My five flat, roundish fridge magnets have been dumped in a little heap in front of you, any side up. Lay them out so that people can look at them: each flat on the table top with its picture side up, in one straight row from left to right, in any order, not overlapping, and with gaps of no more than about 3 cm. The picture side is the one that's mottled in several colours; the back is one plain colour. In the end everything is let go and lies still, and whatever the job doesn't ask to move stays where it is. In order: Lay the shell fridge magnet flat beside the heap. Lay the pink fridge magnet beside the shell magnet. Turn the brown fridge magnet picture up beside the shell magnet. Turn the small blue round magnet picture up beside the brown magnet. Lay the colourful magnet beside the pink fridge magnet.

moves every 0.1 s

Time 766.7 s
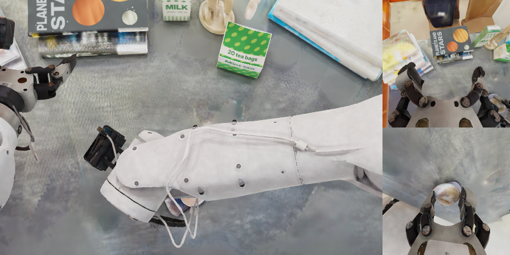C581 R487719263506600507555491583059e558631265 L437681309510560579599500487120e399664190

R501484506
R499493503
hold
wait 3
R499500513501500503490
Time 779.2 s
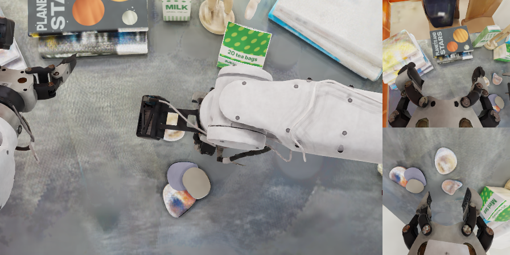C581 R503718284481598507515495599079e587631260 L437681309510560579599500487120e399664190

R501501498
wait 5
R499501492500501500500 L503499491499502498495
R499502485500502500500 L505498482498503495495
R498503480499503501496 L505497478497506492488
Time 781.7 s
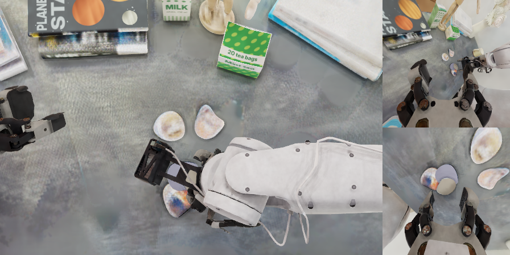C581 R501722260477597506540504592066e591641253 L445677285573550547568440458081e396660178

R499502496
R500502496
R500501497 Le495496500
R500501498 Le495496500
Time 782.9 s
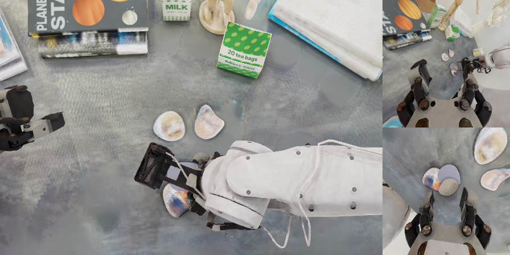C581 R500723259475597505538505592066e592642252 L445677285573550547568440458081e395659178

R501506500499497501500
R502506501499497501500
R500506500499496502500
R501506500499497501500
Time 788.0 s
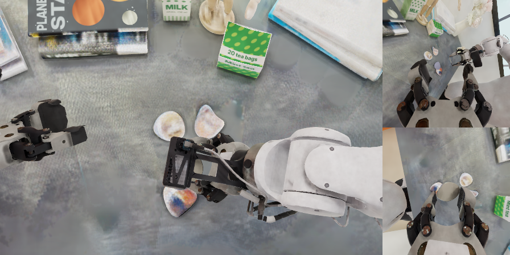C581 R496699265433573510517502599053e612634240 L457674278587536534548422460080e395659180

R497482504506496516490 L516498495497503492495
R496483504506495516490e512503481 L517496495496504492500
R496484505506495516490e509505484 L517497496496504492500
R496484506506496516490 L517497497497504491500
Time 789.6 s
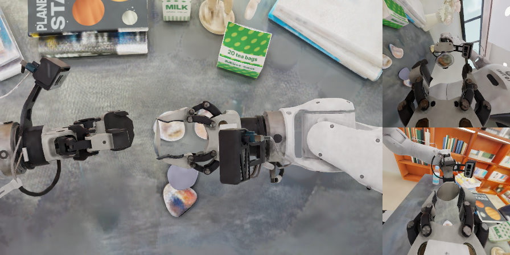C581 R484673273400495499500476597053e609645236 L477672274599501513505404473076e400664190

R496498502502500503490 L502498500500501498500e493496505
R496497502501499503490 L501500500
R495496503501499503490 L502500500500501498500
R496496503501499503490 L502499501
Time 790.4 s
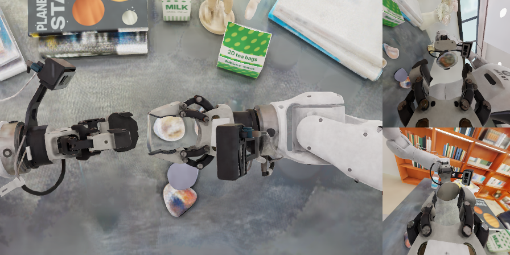C581 R482671274401489496499473596053e606647238 L478672274599498511501403475076e397663192

hold
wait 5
L505500499
L509499499
L509499499
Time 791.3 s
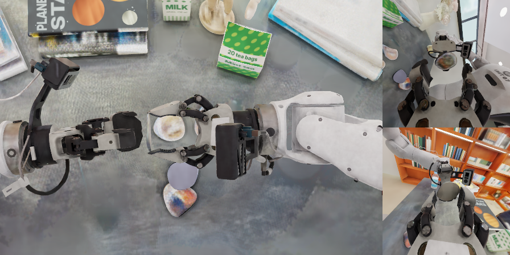C581 R481671274401489496500473596053e606647238 L480671274599498511501403474076e397663192

L507499499
L507500500
L507500500
L507500500
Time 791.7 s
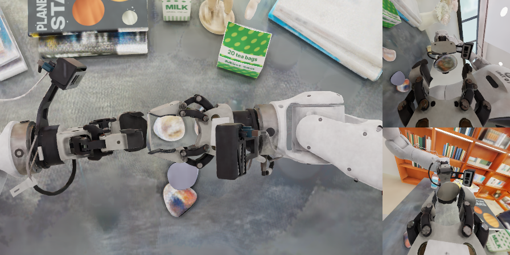C581 R481671274401489497500473596053e606647238 L483671274599498511501403474076e398664192

L507500500
L504500500500500500462
L502500500500500500462
L501500500500500500475
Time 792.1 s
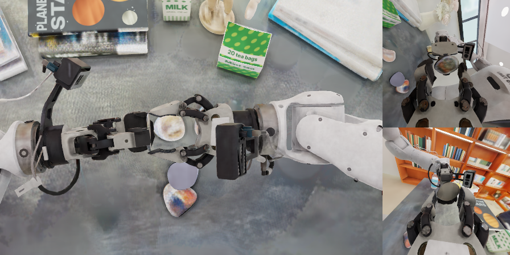C581 R481670274401489496500473596053e606647238 L484671274599498511501403474056e399664192

L501499500500500499484
L501499500500500499484
L501499500500500499484
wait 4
R501500499500500500520
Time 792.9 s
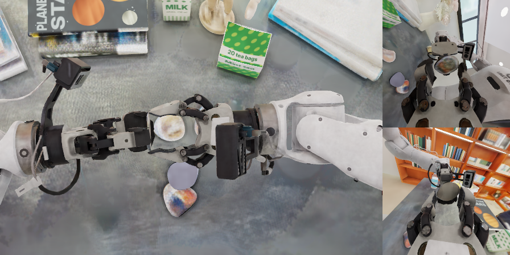C581 R481671275401489497500473596055e606646238 L484671274599497512501403474056e399664192

R502500499500500500520
R504500499500500501515 L499500500
R505499499 L497501500
R509502500 L488503500500501502490
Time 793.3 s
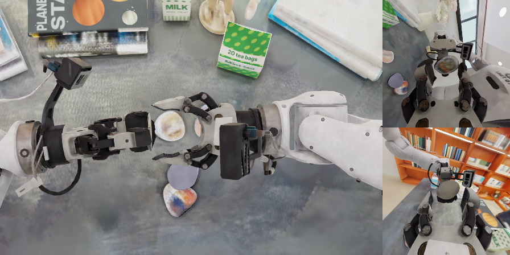C581 R483670275401488497500472596071e607646237 L484671274599497511500403474056e399664193

R511503499 L480505501501501503490
R511507499497501497500 L479511504502501509490
R510509498495503495500 L482515505503503515490
R509508498494504493500 L485518506504504518490
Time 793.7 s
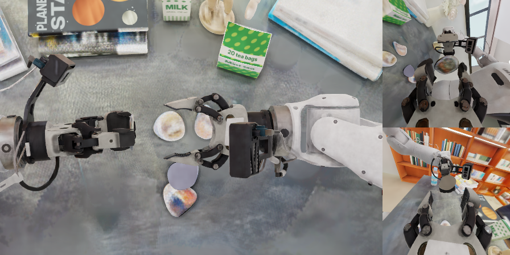C581 R487673275400494500502476597071e610644235 L477675275599511508513405471056e394661195

R508509498494505493500 L488519507505504518490
R508508498494505493500 L492520506505505518490e485486519
R508509497493505492500 L493520507505505519490e486485520
R507509497494505492500 L494521507505505519490
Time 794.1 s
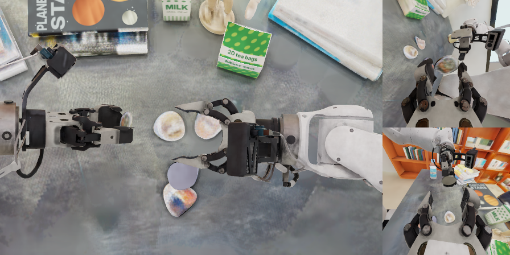C581 R490678275401506508507484598071e615642232 L473684278593537503535414463056e390656202

R507509498494505493500 L495520507505505518490
R506509498494505493500 L496520507504505518490
R506509498494505493500 L496520507505505519490
R506508497494505493500 L497520507505505519490e496489521
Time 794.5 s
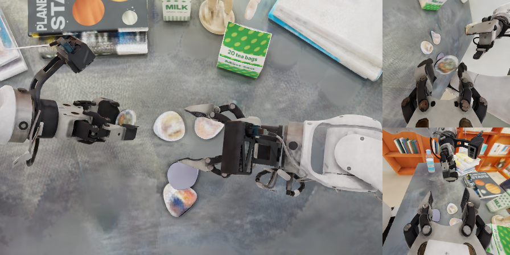C581 R493682275403519515514492599071e617639229 L472693280580560500553429454056e389654209

R506509498494505493500 L498520506505505518490e496489522
R506509498493505493500 L496520507505505518490
R506509498493505492500 L497520506504505518490
R505509498494505492500 L499520505504505518490
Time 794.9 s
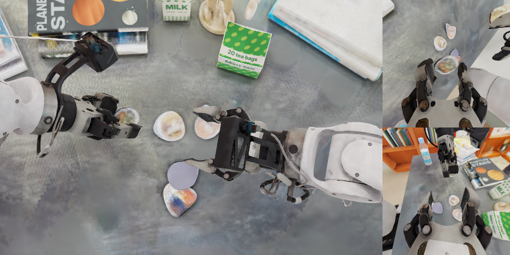C581 R496687275408532521521499598071e619638227 L470701283561579499567448446056e390651217

R505509498494505493500 L499520505505505518490
R505509498494505493500 L499520504505505518490e505492523
R505509498494505493500 L500520504504505518490e505490525
R504509498494505493500 L498521504505506519490
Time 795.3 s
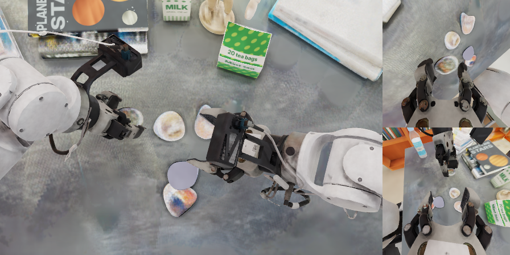C581 R498692275414544525529504596071e620637227 L470710285538593502573471438055e393650226

R504510497494505493500 L498521504505506518490
R504509497494505493500e499504498 L499521502504505518490
R503509496494505493500e498505500 L499522502504504518490e515493525
R501509497494505493505 L500522501503504514490e512491522
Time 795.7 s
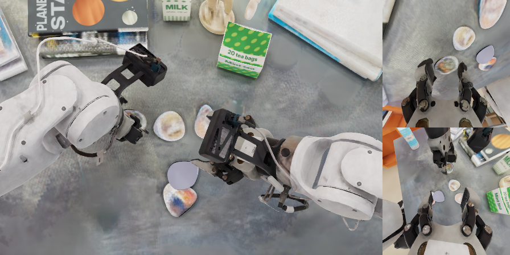C581 R501697275422556527538508592072e619638227 L469718285514599506573493432055e399649233

R501510496494504493505 L497521503503504512490
R500509497494505493500 L498522502502501506490
R500510496494505493500 L499522500
R499509495494504493500 L497519500e501497504
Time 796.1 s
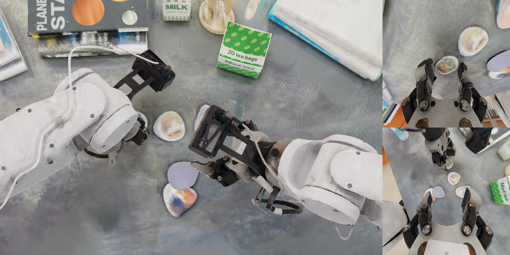C581 R502702274432567528546511588076e617639230 L469726286508599508572500431055e402649237

R499510495494505493500 L498515498e501495506
R498510495494505493500 L497507502500500501516
R497510494494504493500 L496502501500500501516
R497510495494504493500 L498498501500500500513
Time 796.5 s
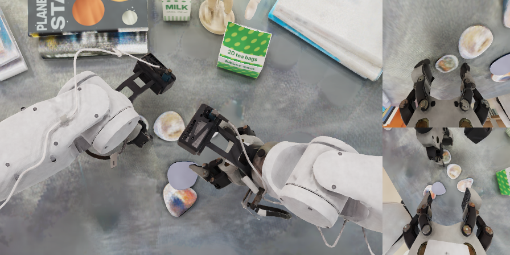C581 R502707273442577526554513583076e613642234 L469729286507599508572500430069e402648238

R497511495494505493500 L499497501
R497511494494505493500 L496484501e493486507
R496510494494505492500 L494471500e488480508
R495509495495504493500 L487465502
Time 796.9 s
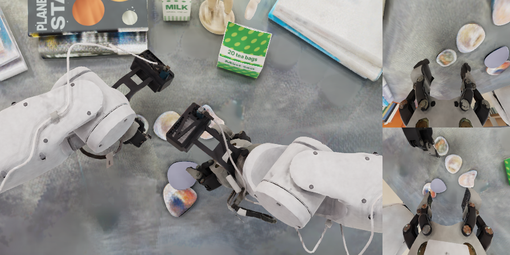C581 R502711271454585524562513577076e607644238 L468721285507599507572500430070e399643240

R494507495495503495500e486509507 L483467499
R496507496496503495500e488508505 L481469499
R496506497496503496500 L479471498e479475497
R495506496496503496500 L476472497e477471496
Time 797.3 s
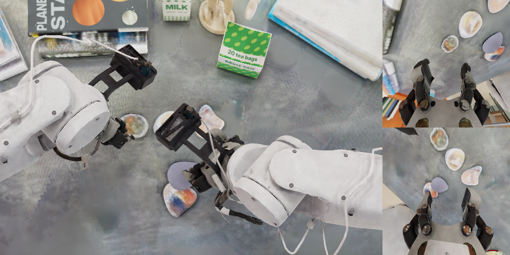C581 R501714269461590520567512573076e602647242 L461709283508599507572499430070e391635238

R496506496496504495500 L474473499
R495506495496503495500 L474473498
R495506496496503495500 L474473497
R495506496496503495500 L475473497
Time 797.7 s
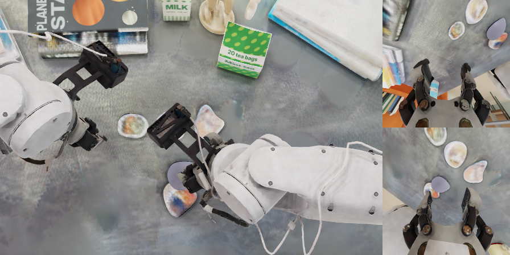C581 R499717268470594517572511569076e596649245 L452699282507599507572500430070e383627233

R495506496496503495500 L477475497e484474489
R495506496496503495500 L479478498e486474490
R495505496497503495500 L481482500
R496503497498502497500e490506501 L488489500
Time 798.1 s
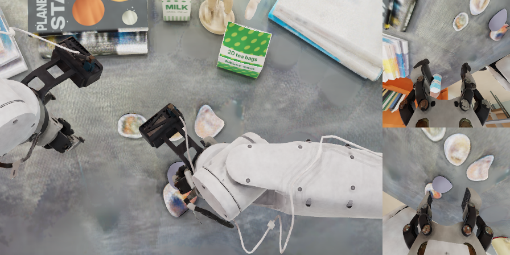C581 R498719267477596513576509565076e590650248 L445691280507599507572500430070e378619229

R495505496497503496500e486507502 L494495500
R494507494495504494500 L498498501e499490502
R494504496496502496500 Le499489503
R495504498498502497500 L497499502
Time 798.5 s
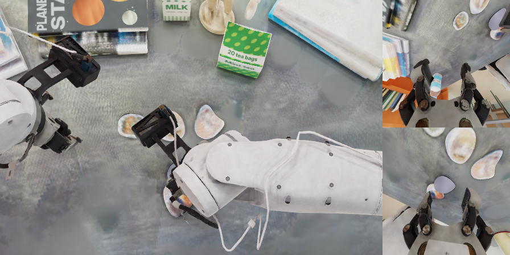C581 R496721265484598509579507561076e584651250 L444690280507599507571500430070e378616229

R496505497498502497500 L497500501
R495504496 L498500501
R496504497
R496505497 Le500491503
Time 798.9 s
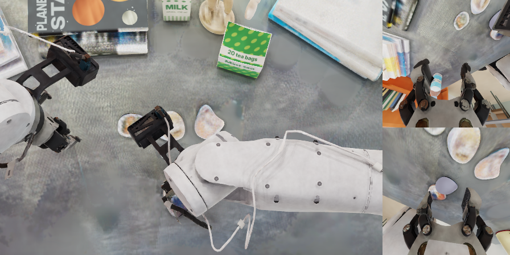C581 R495723264486599508580506560076e582652251 L444690280507599508572500430070e377616229

R497504497 Le500489503
R498503497 L498499501
R497503497
R498503498
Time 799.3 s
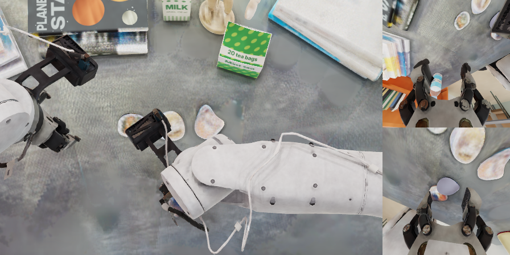C581 R494724263486599508580506560076e581652250 L444690281507599508572500430070e377614230

R499501499
hold
hold
hold
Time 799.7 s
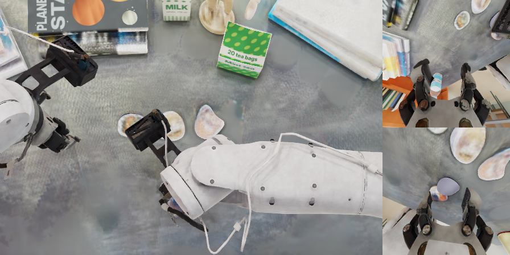C581 R494724263486599508580506560076e580652250 L444690281507599508572500430070e377613230

hold
hold
R500503499500498499500
R500506499500496499500
R500505500500497499500
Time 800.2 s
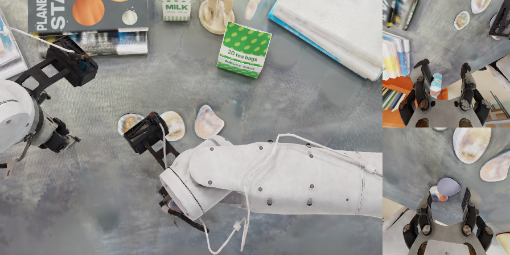C581 R494725263487599507578506562076e580653251 L444690280507599508572500430070e377613230

R501505501501497499500
R500505500501495499500
R500504501501496499500
R500504502
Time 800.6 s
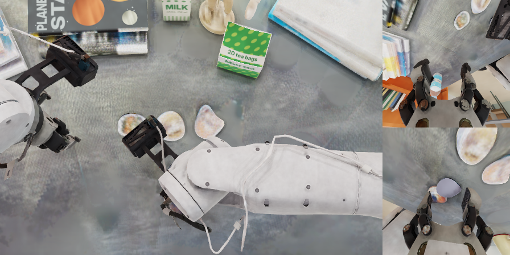C581 R494727262488599507575504566076e579653251 L444690280507599508572500430070e377613230

R500505502
R500506500
R500506499
R500505500
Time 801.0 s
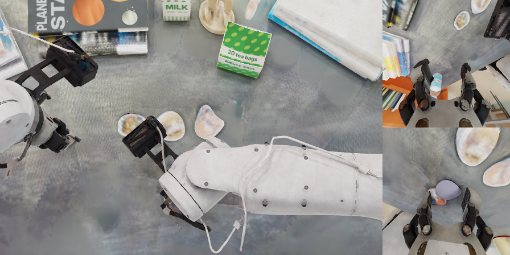C581 R494729263488599508575504566076e579653250 L444690280507599508572500430070e377613230

R500504500
R500504500
R500503500
R500503500
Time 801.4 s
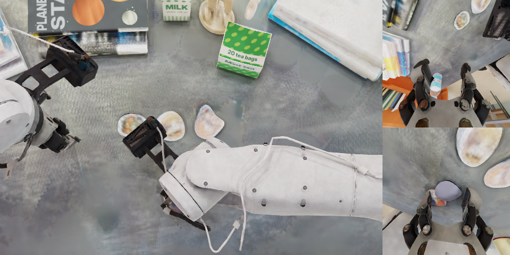C581 R494730263488599508575504566076e579654250 L444690280507599508572500430070e377613230

R500500500
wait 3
R500500500500500500491
R500499500500500500491
R501499501500500500473
R501500501500500500477
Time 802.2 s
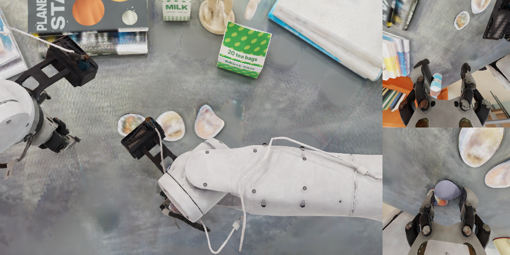C581 R493730262487599507574505567061e579654250 L444690280507599508572500430070e377613230

R502501501500501500486
R502501501500501500487
R501501501500500500487
R501501501500500500487
R501497501
R501492501
R500480503
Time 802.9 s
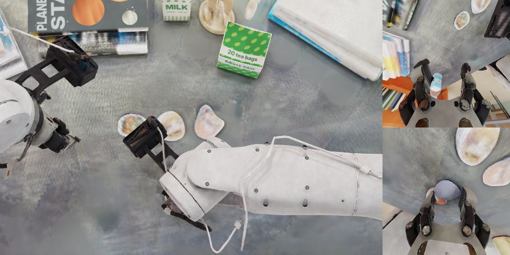C581 R494728262488599507575504566060e579653251 L444690280507599508572500430070e377613230

R498471505
R497469510
R497471511
R498482508
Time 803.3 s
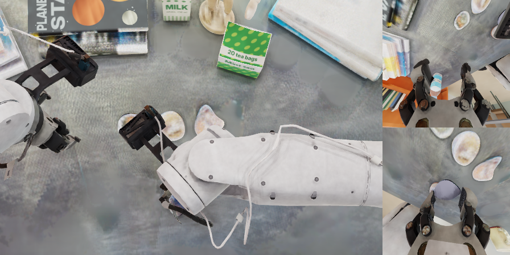C581 R494718265488599507575504566060e580648254 L444690280507599508572500430070e377613230

R498493504e499493505
Re499495503
hold
hold
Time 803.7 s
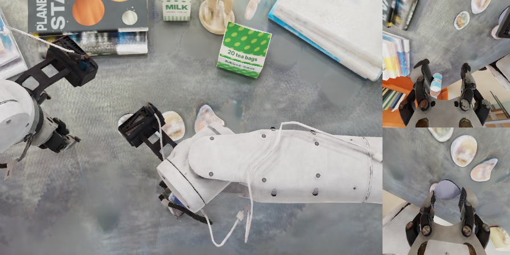C581 R494717266487599508575505566060e581647255 L444690280507599508572500430070e377613229

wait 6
R499492500498502503490 L505495499501501497500
R499485501497504506490 L509491497502502493500
R499483503495507510490 L511488497504503488500
R499483501492509514490 L512488496505504484500
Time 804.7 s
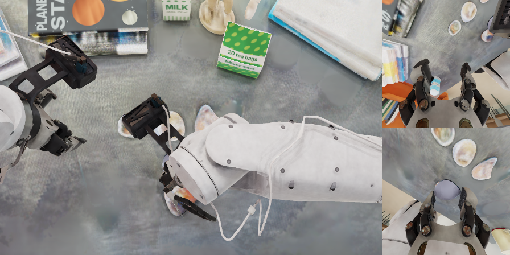C581 R493711266477597503578517561060e585648252 L448686280521597511569494428070e375612224

R499484502492510515490 L511489495504504483500
R500484502492510515490 L511489495504504484500
R499484501492509515490 L511490496505504484500
R499484502492509515490 L512490496505505483500
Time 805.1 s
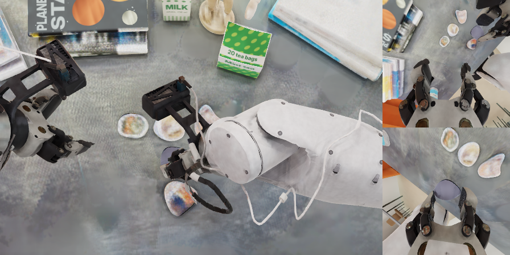C581 R492704267456590497579540547060e594652244 L453681278545588516560483422070e371610214

R499484502492509515490 L512492496504505483500
R499484503492510515490 L513492496504504483500
R499484503491510515490 L512493496504504483500
R498484502491509515490 L512495496504504484500
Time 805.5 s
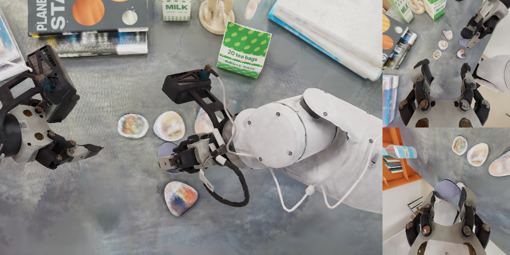C581 R490696268437577493572562530060e599657235 L460677277567572518549475417070e369609209

R498484503492510514490 L512496497503504484500
R498484503492510514490 L513496496503504484500
R497484503492509515490 L513497497504504484500
R498485503492509515490 L515497496504505483500
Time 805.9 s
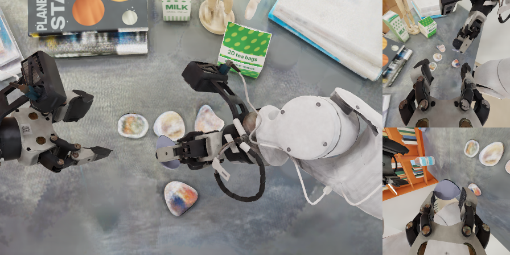C581 R488689269421561495560579514060e601661226 L466674277584551517536470412070e369610208

R497486503492510515490 L516498497503505483500
R497486504492510515490 L516499497503505484500
R496485503491509515490 L515500497504505484500
R496485504491509515490 L514500497504504483500
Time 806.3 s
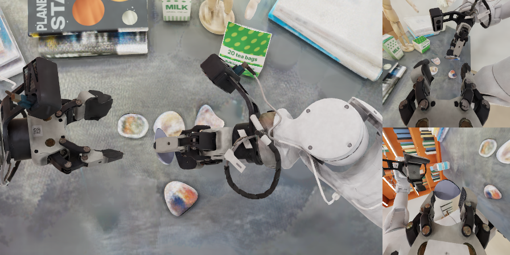C581 R487682271409542500542591497060e601665217 L472672276595528514522470407070e371616212

R495486505492509514490 L512501498503504483500
R495486505492510514490 L511502498503505483500
R497492502495506509490 L506503499502503491500
R498494501495504508490 L505503500501502492500
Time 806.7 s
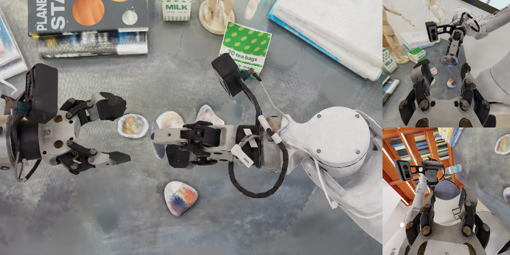C581 R485676272404527507526595484060e599669210 L476671275599508509511471405070e374623217

R497491503495505509490 L505499500503503490500
R496492504495506509490 L505502499502503490500
R498496502497504505490e492507488 L503502500501502494500
R499497501498502503490 L502502500500501497500
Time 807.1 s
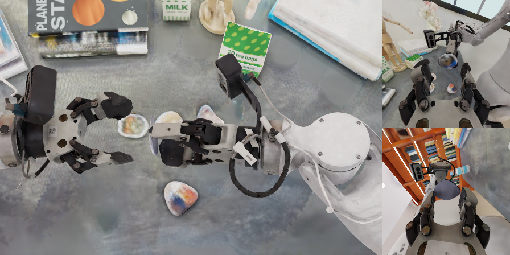C581 R484674274402518512515596478060e596671206 L477671275600497506505473404070e376628220

R498496502498502503490 L502500500501501497500
R497494502498502503490 L502501499501501496500
R498494502498502503490 L502501499500501496500
R498494502499502503490 L502501499500501497500
